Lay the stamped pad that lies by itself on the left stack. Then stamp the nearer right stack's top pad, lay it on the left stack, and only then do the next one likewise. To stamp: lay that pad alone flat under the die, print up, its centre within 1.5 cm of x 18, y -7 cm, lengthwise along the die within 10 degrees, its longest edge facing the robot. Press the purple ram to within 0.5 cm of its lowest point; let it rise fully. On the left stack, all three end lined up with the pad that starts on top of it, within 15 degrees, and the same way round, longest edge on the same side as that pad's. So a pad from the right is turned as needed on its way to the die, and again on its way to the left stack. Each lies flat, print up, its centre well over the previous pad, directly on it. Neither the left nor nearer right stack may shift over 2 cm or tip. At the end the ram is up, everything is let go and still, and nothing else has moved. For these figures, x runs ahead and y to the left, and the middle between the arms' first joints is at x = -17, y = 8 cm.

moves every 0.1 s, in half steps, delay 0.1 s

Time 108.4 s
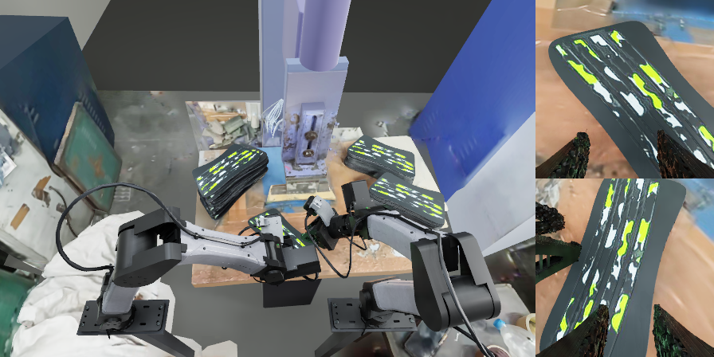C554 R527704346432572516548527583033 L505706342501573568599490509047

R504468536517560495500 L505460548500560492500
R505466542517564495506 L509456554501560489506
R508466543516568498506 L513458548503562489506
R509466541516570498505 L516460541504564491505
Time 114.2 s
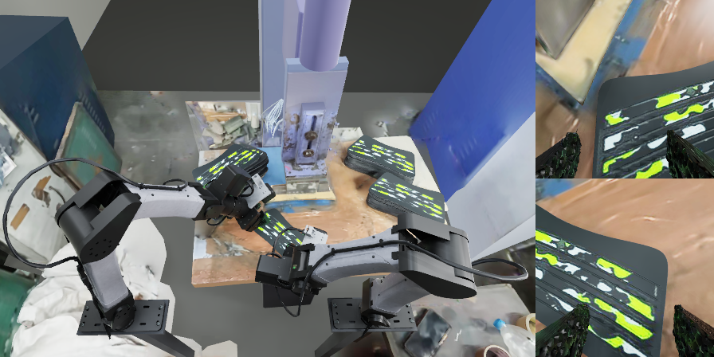C554 R526707334513577562593513465059 L500705362561576524549488414059

R510522499 L495538497
R512522499 L495540495497502505500
R515524500500500494500 L493542496495502505500
R516524500500500494500 L493544496495502505500
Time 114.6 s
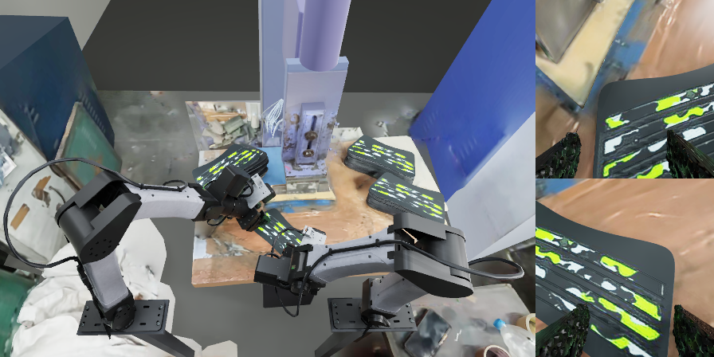C554 R525708334512577563593514465059 L500706362562575524549488413059

R516524498498500494500 L495546497495502505500
R514522498498500494500 L495548495496502507500
R514520498498500494500 L494546493496504507500
R514520498498500492500 L494542493496506507500
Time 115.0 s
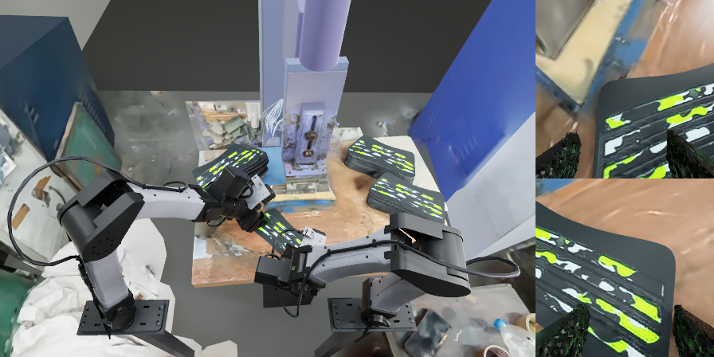C554 R526709334512576563593514465059 L500707362562575524548488413059

R510520499498500492500 L496538487496510507500
R507520502496500493500 L497538482494512508500
R501520502495500495500 L497538476494514508500
R497520503495500495500 L498538471494514508500
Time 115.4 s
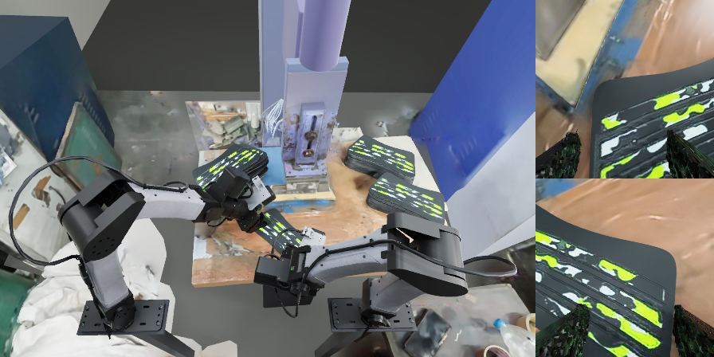C554 R526709335513575565593514465059 L501707362563574523545489412059

R494520502493500496500 L496538472494512508500
R490518501493498496500 L498538469494512508500
R487518499491498498500 L498534471494510508500
R484518500489498499500 L500532469494510508500
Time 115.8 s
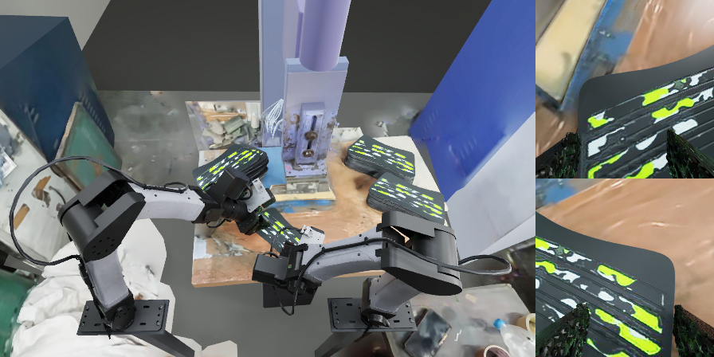C554 R525709337515574566593513464059 L500708360564575520542488410059

R482518501489498499500 L501530466494510508500
R485518498489496499500 L500530469494510508500
R488518493489496499500 L499526475496508507500
R489518491489496499500 L499524482496506507500
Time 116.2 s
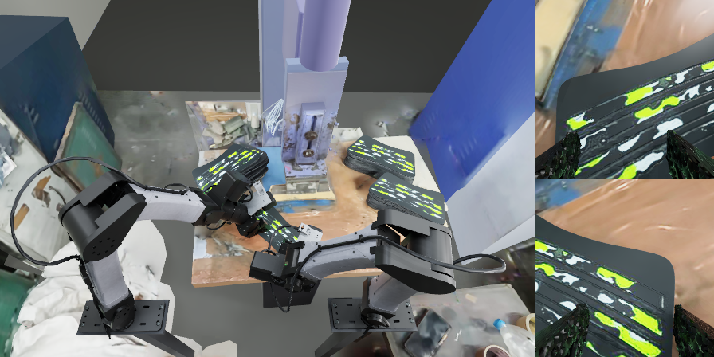C554 R524709338516574566592513464059 L501708358564575518540488409059

R489518491490496501500 L497526482496506507500
R489518491490496501500 L497524482496506507500
R489518491490496501500 L497524482496504507500
R489518491490496501500 L497524482495504505500
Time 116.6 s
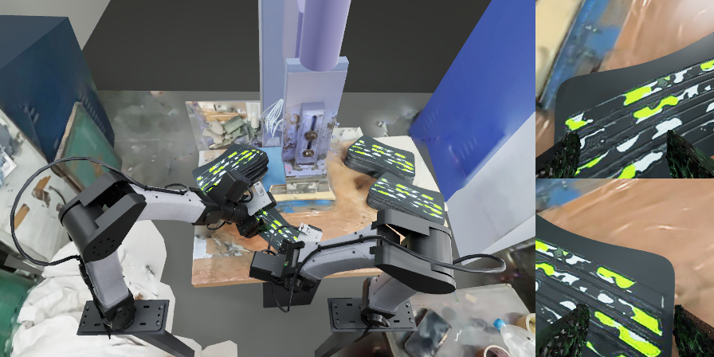C554 R524709338516574566592513464059 L501708358564575518540488409059

R489518491490496501500 L497524482495504505500
R492516492490496501500 L498524484495504505500
R493516491490498501500 L500520485495504505500
R493516491490500503500 L500520485495504505500
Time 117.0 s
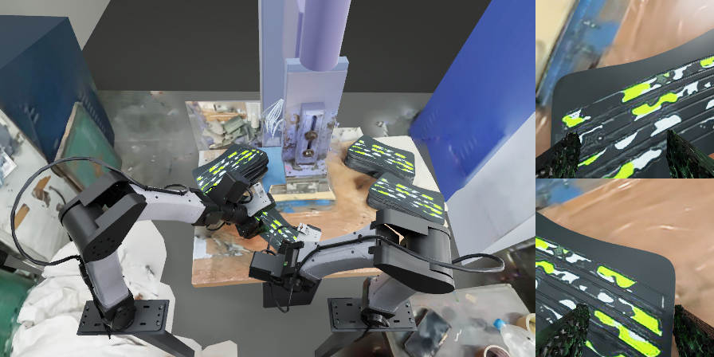C554 R524709338516574565593511465059 L500709358563575518540488409059

R493516491490500503500 L500520485495504505500
R493516491490500503500 L500520485495504505500
R493516491490500503500 L500520485495504505500
R493516491490500503500 L501520487495504505500
R493516491490500503500 L499520488495504505500
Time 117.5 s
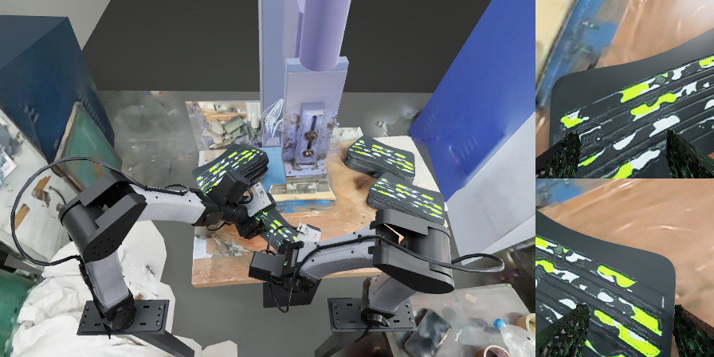C554 R524709338516574565593510466059 L501709357564575517539488409059

R493516491491500505500 L496520493495502505500
R493516491491500505500 L495520495495502505500
R493516491491500505500 L495520495495500505500
R493516491491500505500 L495520495495500505500
R493516491491500505500 L495518495495500505500
R493516491491502505500 L495520495495500505500
R493516491491502505500 L495520495495500505500
R493516491491500505500 L495520495495500505500
R493516491491500505500 L495520495495500505500
R493516491491500505500 L492508500495498505500
R493516491491500505500 L489494505495496505500
R493516491491500505500 L485492513495492505500
R493516491491502505500 L480490518495490505500
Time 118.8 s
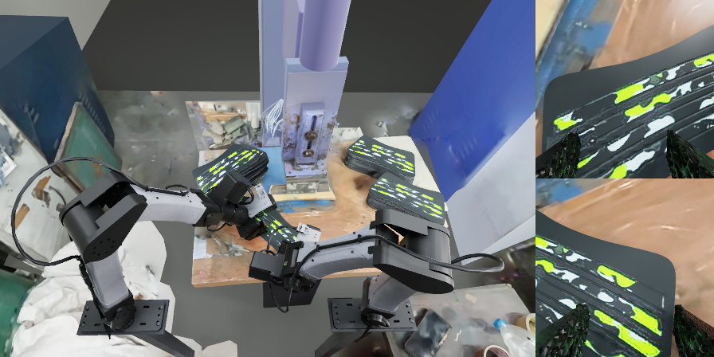C554 R524709338516574565593510466059 L501709356563576516538488408059

R493516491491502505500 L475490528497486505500
R493516491491500505500 L468490536497484505500
R493516491491500505500 L462490544497480505500
R493516491491500505500 L461490548497478505500
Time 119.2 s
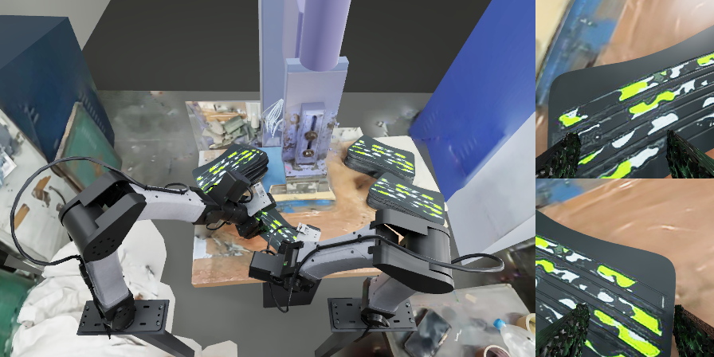C554 R524709338516574565593510466059 L499709358563576517540487409059

R493516491491500505500 L469492540499480504500
R493516491491502505500 L475492530499482504500
R493516491491502505500 L482498524501484504500
R493516491491500505500 L482502524501484504500
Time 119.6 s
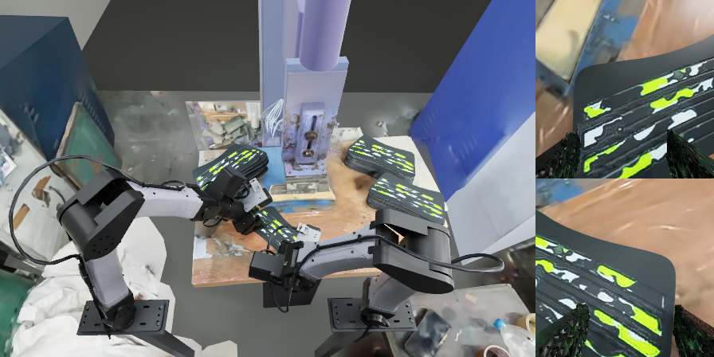C554 R524709338516574565593510466059 L498709360562576518542486410059

R493516491491500505500 L482508524501486504500
R493516491491500505500 L482514524501486504500
R493516491491500505500 L482514524501486504500
R493516491491502505500 L482520524502486506500
R493516491491502505500 L482526524502486506500
R493516491491500505500 L482530524502486506500
R493516491491500505500 L481530522500486506500
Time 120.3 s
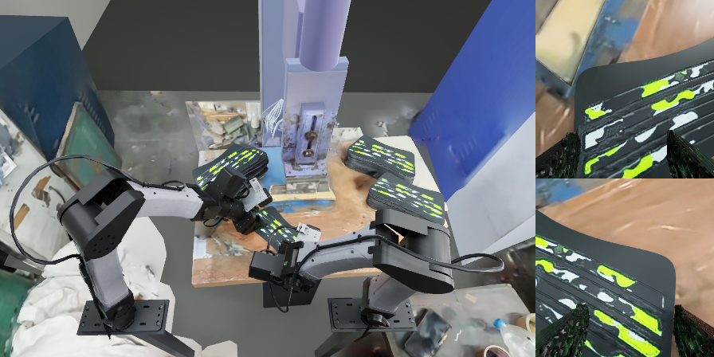C554 R524709338516574565593510466059 L498709361563576518542486410059

R493516491491500505500 L478530519498486507500
R493516491491500505500 L477530515498486507500
R493516491491502505500 L475530513496486507500
R493516491491502505500 L475530513496486507500
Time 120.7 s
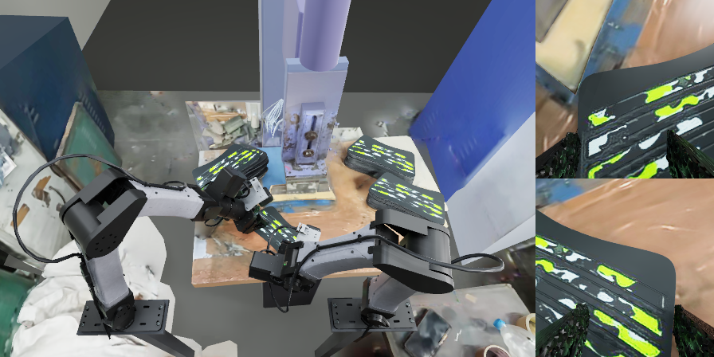C554 R524709338516574565593510466059 L499709362563575519543487410059

R493516491491500505500 L474530511496486509500
R493516491491500505500 L475530513496486509500
R493516491491500505500 L474530511496486509500
R493516491491500505500 L474530511496486509500
R493516491491502505500 L474530511496486509500
R493516491491502505500 L474530511496486509500
R493516491491500505500 L474530511496488507500
R493516491491500505500 L474530511496488507500
R493516491491500505500 L475528509496488509500
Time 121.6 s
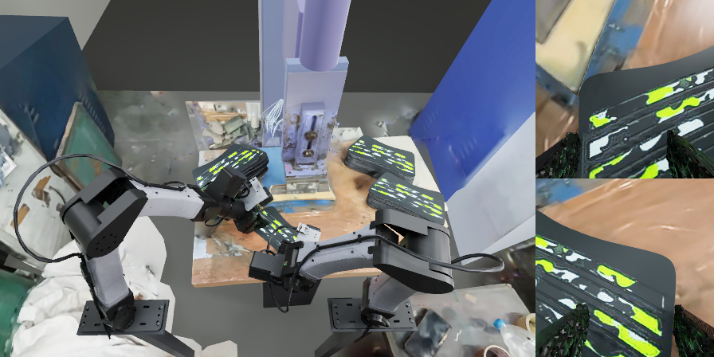C554 R524709338516574565593510466059 L499709362564574520543487411059

R493516491491500505500 L475528507494488510500
R493516491491502505500 L477526506494488510500
R493516491491502505500 L477526506494490510500
R493516491491500505500 L477514506494486510500
R493516491491500505500 L479500508494482510500
R493516491491500505500 L479494508494480510500
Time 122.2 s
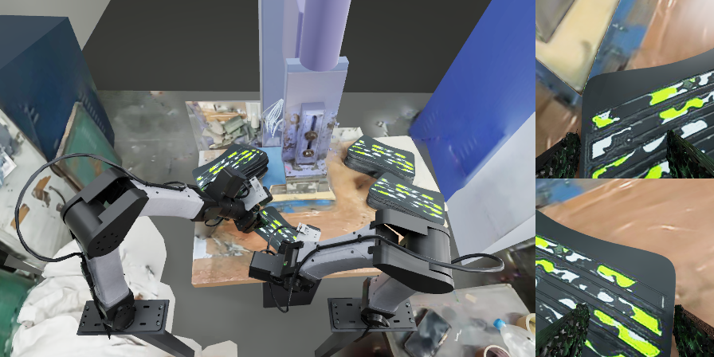C554 R524709338516574565593510466059 L499709362564574520544487411059

R493516491491500505500 L480488510496478509500
R493516491491502505500 L480488510498478509500
R493516491491502505500 L480488512498480509500
R493516491491500505500 L480490510498484509500
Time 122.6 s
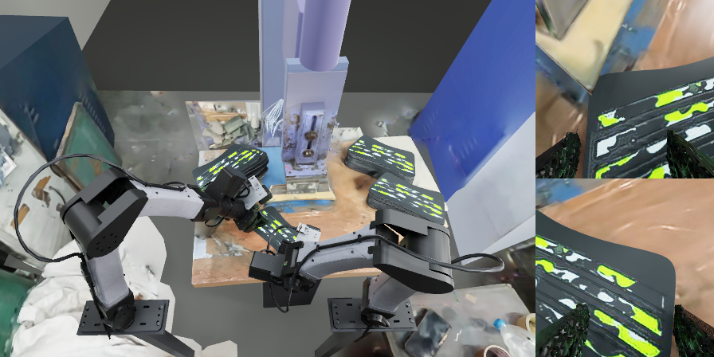C554 R524709338516574565593510466059 L498709363562575523549486414059

R493516491491500505500 L481492507498486509500
R493516491491500505500 L481496507500488508500
R493516491491502505500 L483498507500490508500
R493516491491502505500 L483506505500490508500
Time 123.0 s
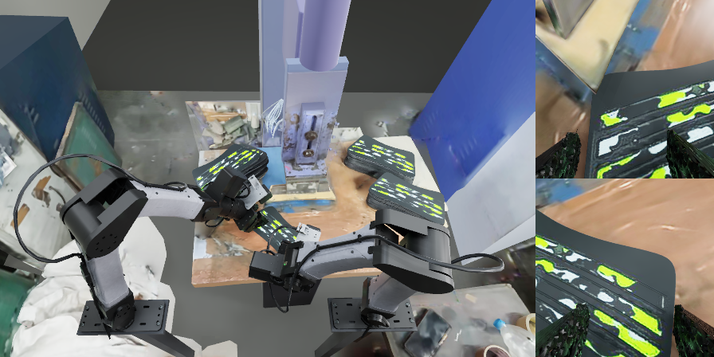C554 R524709338516574565593510466059 L498709363562575523550486415059

R493516491491500505500 L481512505500490508500
R493516491491500505500 L481512505500490508500
R493516491491500505500 L481518505498490509500
R493516491491502505500 L483524505498490509500
R493516491491502505500 L483528505498490507500
R493516491491500505500 L482528503498490507500
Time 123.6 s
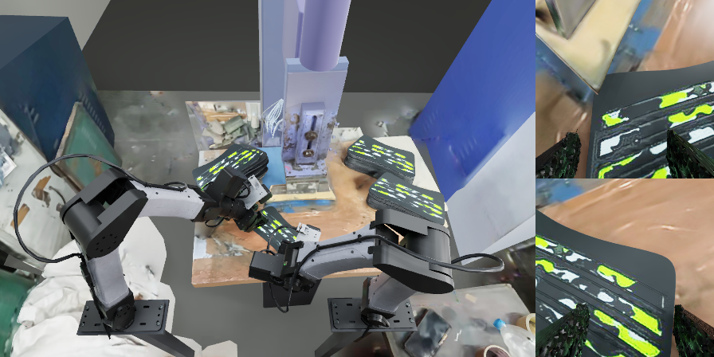C554 R524709338516574565593510466059 L498709364561575525551486415059

R493516491491500505500 L482526501498492507500
R493516491491500505500 L481526499496492509500
R493516491491502505500 L481526499496492509500
R493516491491502505500 L481526497494492510500
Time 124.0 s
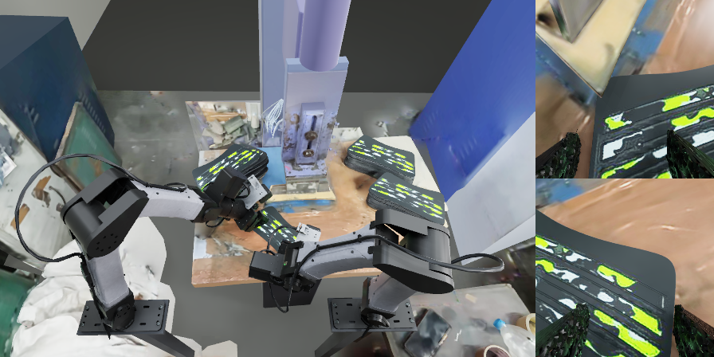C554 R524709338516574565593510466059 L498709364562574526551487415059

R493516491491500505500 L481528497494492510500
R493516491491500505500 L481526499494492510500
R493516491491500505500 L481526499496492509500
R488516495491500505500 L490528493494496510500
R485516500491500505500 L498528486494502510500
R484514500491500505500 L504528478494506510500
R484514502493500506500 L507528471494510510500
R480514501494500508500 L505526467494512510500
R476514503494500510500 L502526464497512511500
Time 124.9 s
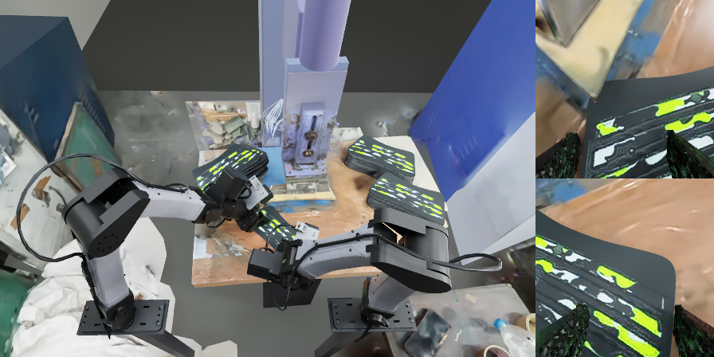C554 R523709339516575565594509466059 L499710364562574526550489414059

R471512502496490514500 L493524458495502512500
R467512501497480518500 L485524454495492512500
R466510497497470519500 L470524438493482510500
R467508495498462521500 L460522424486474510500
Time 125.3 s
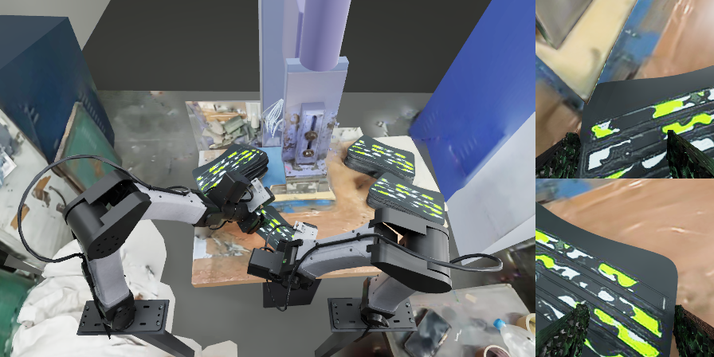C554 R523709339514575565595508471059 L499710364560574531552494415059

R469510492497456519500 L455522411482468511500
R472510487496454516500 L458522410478466510500
R475512486494454514500 L467522410477464508500
R479514485491454511500 L475522409477462506500
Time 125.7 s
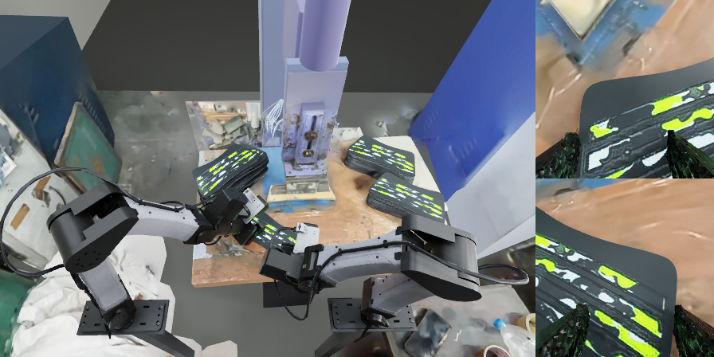C554 R523709338497574567599511492059 L494710356550575543568497426059

R483514484489454511500 L481522408476460504500
R484514480486452510500 L482522405474460505500
R484518473484448511500 L485522402474462503500
R486520471482446509500 L486522404473464501500
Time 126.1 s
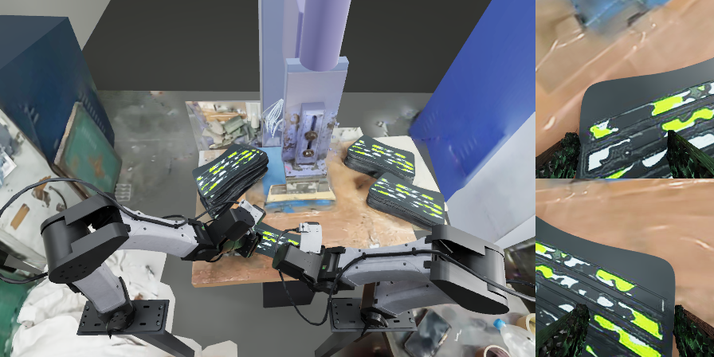C554 R524709338485576564599512508059 L492710348539576552582497443059

R487522466479442508500 L492520405475464499500
R489524461477438506500 L499520407475464499500
R492524457479436506500 L506520409475464499500
R495524454478434504500 L511520414474464497500
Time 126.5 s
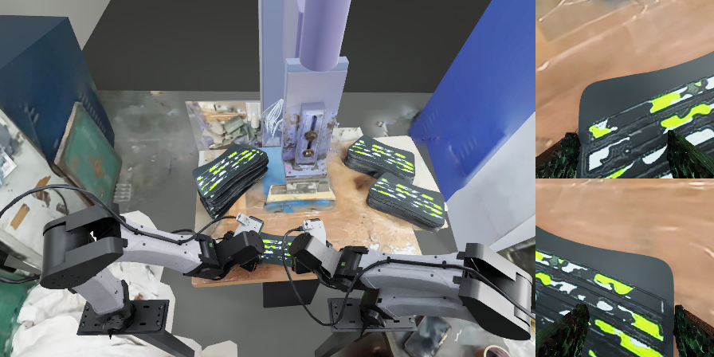C554 R525709338471578555595516526059 L492710339528577558591497459059

R497524451480432503500 L520518422476462496500
R497522451480432503500 L525518425478462494500
R498522449483430505500 L528516430479462491500
R498520449485430506500 L533514433480462489500
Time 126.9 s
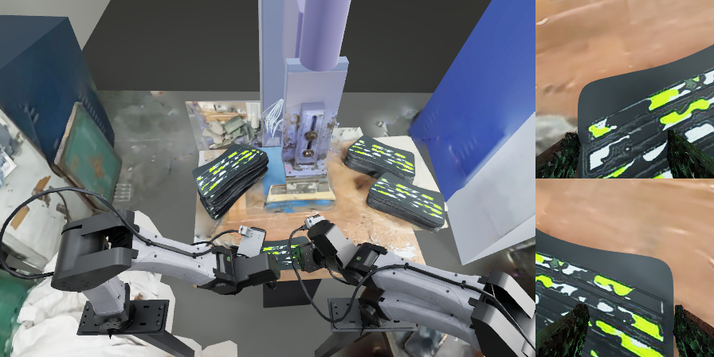C554 R527708338461580546589518543059 L494710333518577561597497475059

R500518448488430508500 L536512434480462489500
R502518448488432508500 L539510437482460488500
R504518453490442503500 L543510445481466484500
R501514458494452502500 L543508453482472480500
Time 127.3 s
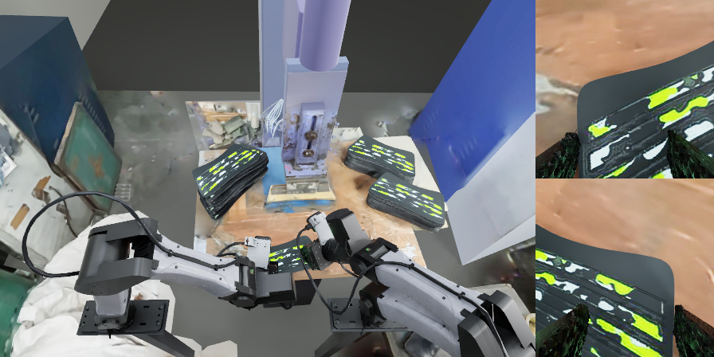C554 R530708338451579536577521560059 L498710327508577563600497491059

R498514463494462500500 L541508462483478478500
R500512469493470498500 L544508465483484478500
R500512471491476498500 L549508466485488477500
R503512474491480498500 L551508465485490477500
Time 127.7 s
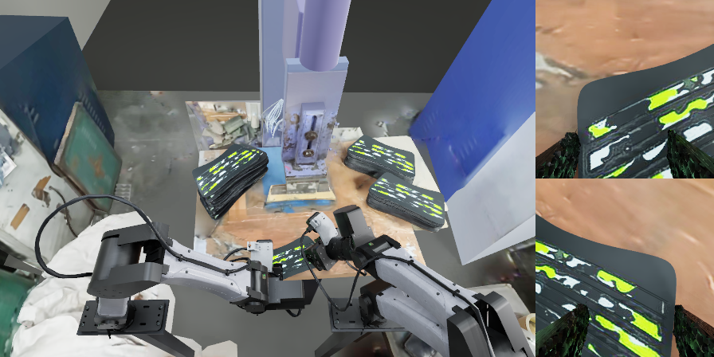C554 R531709338448579531568517571059 L500710324504578563600494501059

R504512476492482500500 L553508467487490477500
R504510478494484500500 L555508468487490475500
R502510477494486500500 L552508471487492477500
R499510475492488500500 L546510473488492478500
